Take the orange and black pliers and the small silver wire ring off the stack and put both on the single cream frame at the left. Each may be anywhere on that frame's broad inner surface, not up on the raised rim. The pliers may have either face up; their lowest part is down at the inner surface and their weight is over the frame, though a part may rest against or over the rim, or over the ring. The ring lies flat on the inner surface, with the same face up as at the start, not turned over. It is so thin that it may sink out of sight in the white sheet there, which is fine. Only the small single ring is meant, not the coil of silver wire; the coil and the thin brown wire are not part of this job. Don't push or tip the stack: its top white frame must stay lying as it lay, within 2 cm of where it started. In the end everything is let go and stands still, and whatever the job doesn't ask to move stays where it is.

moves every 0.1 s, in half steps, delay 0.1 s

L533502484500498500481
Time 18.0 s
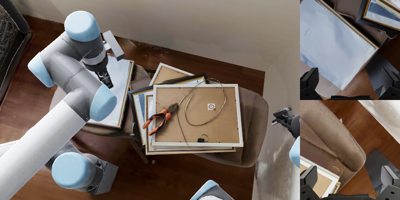C572 R605705283499600497548497412085 L458706334499600498550498413085

L566504469500496500481
L609508447502490500482
L627510438502486500500
L642512429502482500500
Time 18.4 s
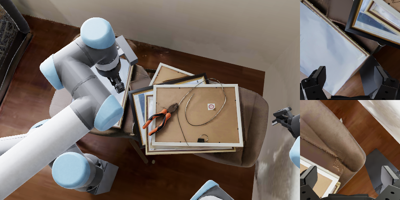C572 R605705283499600497548497412085 L471706328500600498553499416066

L642514431500482500500
L640524431502482500500
L640534433502484500500
L613560444502486500500
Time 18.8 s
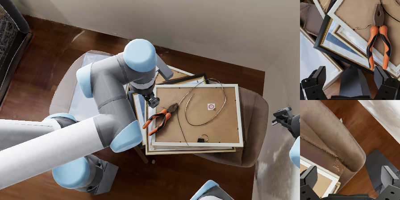C572 R605705283499600497548497412085 L499710314500600500564500423066

L590582457500488500500
L545580476500494500500
L519562489
L496532498
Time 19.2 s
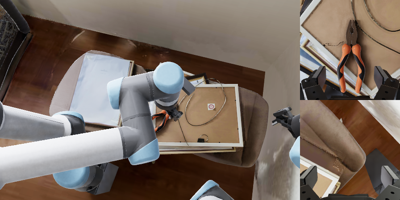C572 R605705283499600497548497412085 L511721309501600500567499426066

L496516498
L498506498
L498506498
L498504500
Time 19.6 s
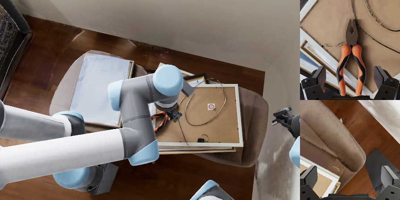C572 R605705283499600497548497412085 L511724309501600500567499426066

hold
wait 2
L504524500
L508548500
L508570500
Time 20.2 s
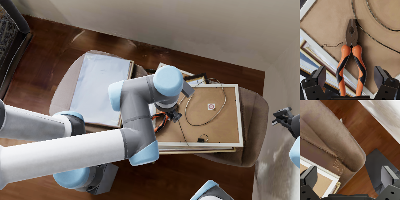C572 R605705283499600497548497412085 L511726309501600500567500426066

L506570500500502500500
L504558500
L502546500
L502530500
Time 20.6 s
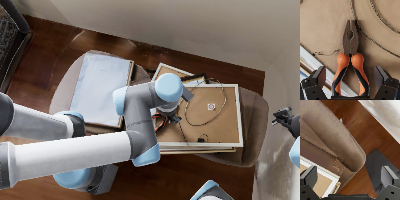C572 R605705283499600497548497412085 L512738309501600500567500425066

L500524500
L502512500500500502460
L500506500500500502460
L500502500500500500460
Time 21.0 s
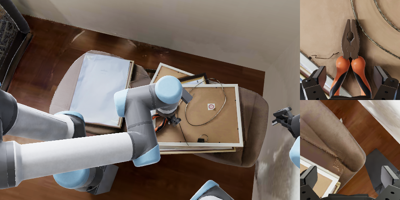C572 R605705283499600497548497412085 L512742309500600500567500426058

L502500500500500498460
L502500500500500500460
L502500500500500500460
L500500500500500500460
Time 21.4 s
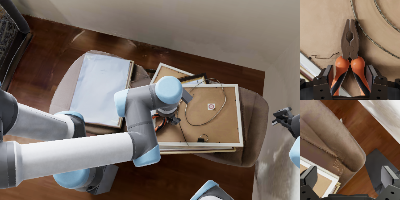C572 R605705283499600497548497412085 L512742309500600500567500426045

hold
hold
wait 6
L500486500
L500472500
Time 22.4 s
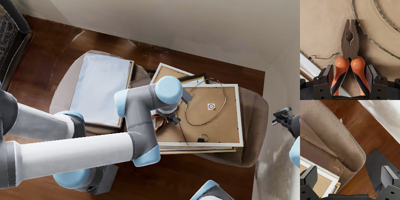C572 R605705283499600497548497412085 L512741309500600500567500426045

L488440507500498500490
L473418515500496500490
L430438539500486500490
L397476557500480502490
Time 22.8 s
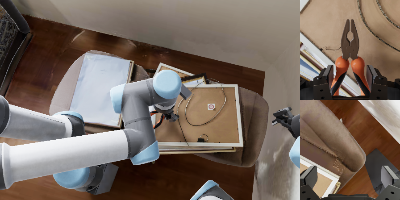C572 R605705283499600497548497412085 L507730311499600500569501427045

L372514570500472504490
L372524570502470504490
L370532570502466504490
L368532569502466504490
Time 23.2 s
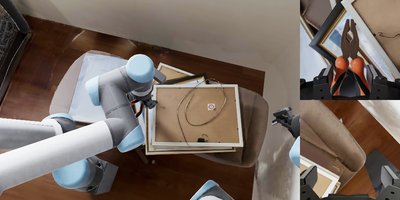C572 R605705283499600497548497412085 L487734322496600499579503439045

L370530570500464506490
L368530569502464506490
L370534568502464506490
L370538568502466506490
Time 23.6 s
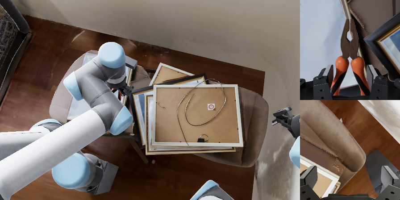C572 R605705283499600497548497412085 L463739334492600498591506458045

L381558562500468506490
L389576558500470506490
L418600544500474504490
L440610533502478502490
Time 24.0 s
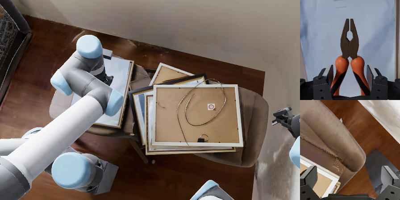C572 R605705283499600497548497412085 L442751345489599496597510477045

L469600514502488502490
L484580507502494502490
L496554502
L498542502
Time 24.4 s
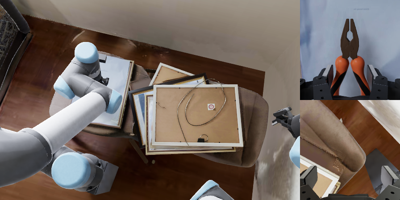C572 R605705283499600497548497412085 L437769348488599496598511485045

L498528502
L498522502
L500514502
L500510502
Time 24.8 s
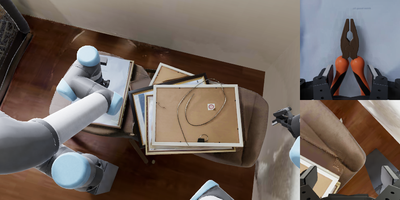C572 R605705283499600497548497412085 L436773348488599496598511485045

L498506502
hold
hold
hold
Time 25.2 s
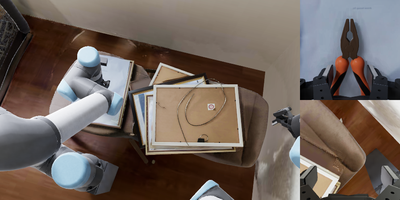C572 R605705283499600497548497412085 L436774348488599496598511485045

hold
L500498500500500498517
L500498500500500498517
L500498500500500500517
L500498500500500500513
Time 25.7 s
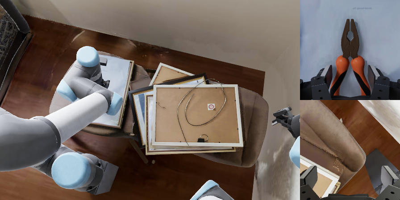C572 R605705283499600497548497412085 L436774348489599496598511485061

hold
hold
hold
hold
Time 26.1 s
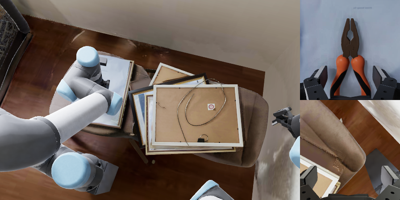C572 R605705283499600497548497412085 L436774348489599496598511485062

R470504506500490500465 L500486502
R437506511498482500465 L500472502
R395510519498460498468 L498432502
R375512522496446496484 L496402502
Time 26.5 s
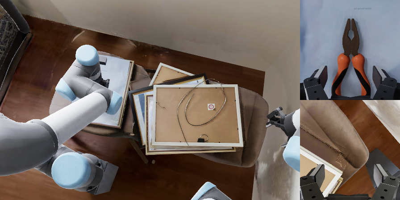C572 R599706284499600496555497416059 L436771348489599496598511485062

R367514523498434496500 L468374506502500496500
R375512522496434496500 L441370511502500494500
R381514520496434498500 L399392517505500490500
R383518520496432496500 L379416520505500490500
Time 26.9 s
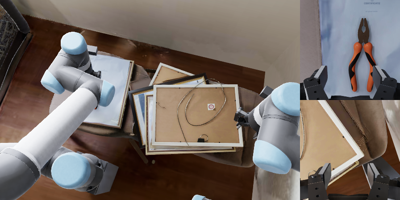C572 R573709288504600494585494448050 L427747350491600497599508485062

R379530522496432496500 L357442521505500488500
R377538524498432496500 L355446523503500490500
R399562519496444498500 L363454521502500492500
R427578512498454498500 L375458520502500494500
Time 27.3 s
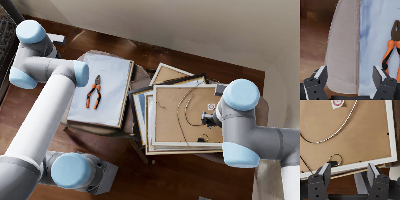C572 R554714292508600495598491482050 L405738353497600499599503485062

R468572504498476498500 L411472514
R488552499500488500500 L437480509
R502524498 L474492505
R502512498 L488496503
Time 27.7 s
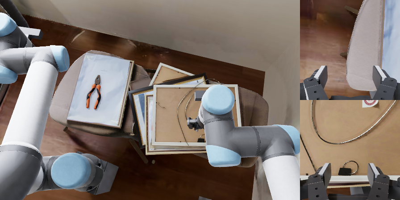C572 R548725293509599495600491497050 L389733355499600500599501485062

hold
hold
hold
R503522484500500500488
R506544470500500500488
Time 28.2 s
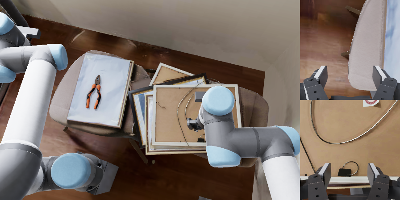C572 R548726292509599495600491497049 L388733355499600500599501485062

R508552468500500500490
R507546480
R504532492
R502526496
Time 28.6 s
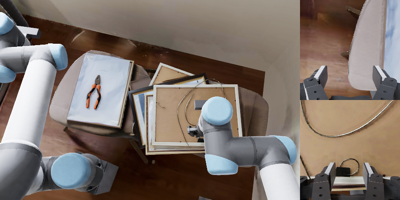C572 R549735288509599495600491497038 L388733355499600500599501485062

R502516498
R502514498
R502508500
hold
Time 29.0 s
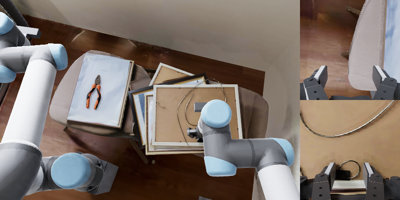C572 R549738287509599495600491497038 L388733355499600500599501485062

hold
hold
hold
R500500500500500500462
R500500500500500500462
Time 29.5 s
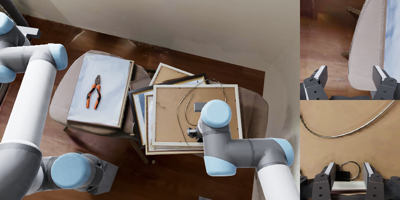C572 R549738287509599495600491497037 L388733355499600500599501485062

R500500500500500500465
R500500500500500500472
R500500500500500500472
R500500500500500500472
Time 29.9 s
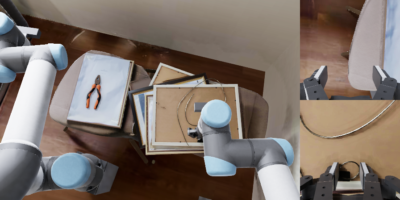C572 R549738287509599495600491497029 L388733355499600500599501485062

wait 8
R500490500
R498480500
R492452506
R485428513
R448424541
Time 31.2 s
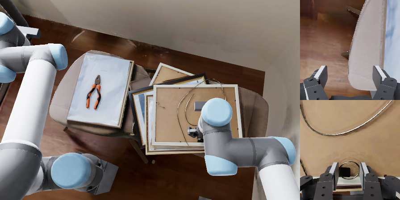C572 R549734288509599494600491497029 L388733355499600500599501485062

R413436566500500502490
R381472586
R379498590500500504490
R377518590502500506490
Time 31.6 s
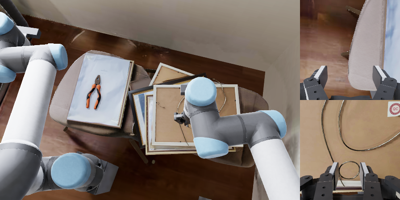C572 R531726301508599494600492497029 L388733355499600500599501485062

R375518592502500506490
R375516592502500506490
R375516592
R375516592502500506490
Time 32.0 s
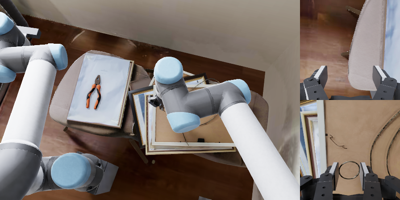C572 R509729317505600494600495497029 L388733355499600500599501485062

R373518592502500506490
R373518590500500508490
R373518590500500506490
R373518590500500506490
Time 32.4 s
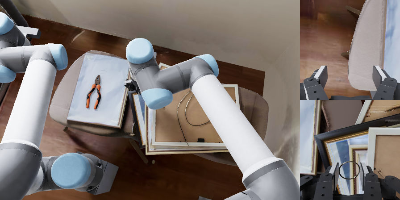C572 R490733332502600494600498497029 L388733355499600500599501485062

R375520590500500506490
R379534586
R382550584500500506490
R400584569
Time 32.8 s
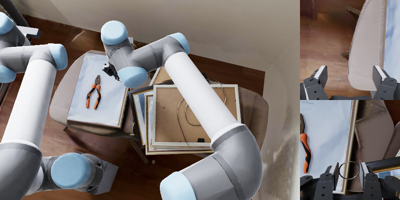C572 R469738348499600494600501497029 L388733355499600500599501485062

R417608556500500506490
R448632531
R467636518
R486614505
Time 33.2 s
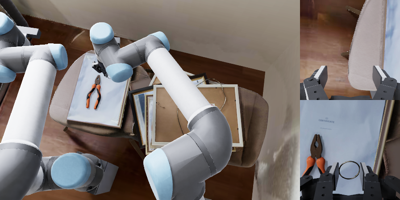C572 R456761358496600494600504497029 L388733355499600500599501485062

R490592499
R494560496
R494548496
R496530498
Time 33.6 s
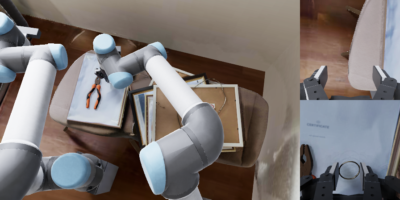C572 R455773358496600494600504497029 L388733356499600500599501485062

R496524496
R496514496
R496508496
R496504498
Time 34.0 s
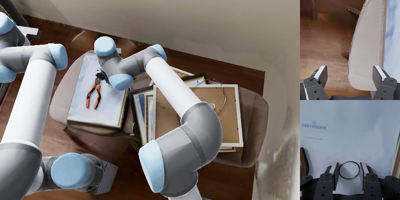C572 R455776358496600494600504497029 L388733356499600500599501485062

R496502498
R494502498
R496500498
hold
hold
